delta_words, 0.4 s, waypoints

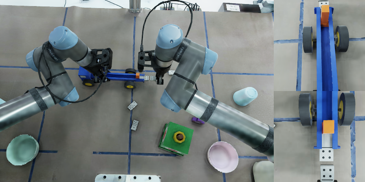R 108 755 345, 1 100 0, 5 0 100, 22. L -130 765 357, 35 94 0, -4 1 -100, 33. Camera 807, 1 94 35, 100 -1 0

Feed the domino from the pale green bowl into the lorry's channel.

R left 11 up 1 close 22 L right 0 tipaway 0 close 33
